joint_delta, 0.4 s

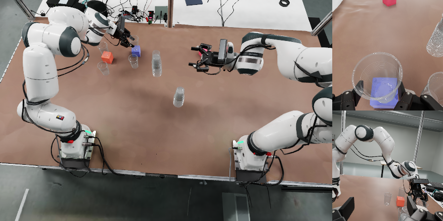R joints 33 -15 -5 -152 115 116 -151, 370 -109 372, 12 99 -4, 98 -11 14, 89. L joints -15 38 5 -96 -64 129 120, 678 268 112, 7 -69 -72, -100 -7 -3, 62. Camera -266 -20 1124, 39 1 -92, 7 -100 1

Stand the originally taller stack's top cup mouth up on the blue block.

R500500500500500500500501 L501497500490479502526501
